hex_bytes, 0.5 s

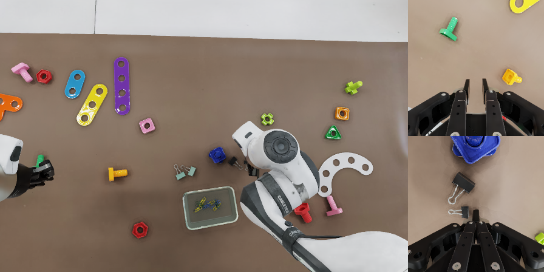R 176 870 64, 2 100 1, 7 -1 100, 0. L -390 697 -7, 0 100 0, 85 0 52, 22. Camera 883, 3 99 15, 100 -3 0

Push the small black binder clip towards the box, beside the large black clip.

8027FA8037F37EF7FCFFF800800800800800800BF2
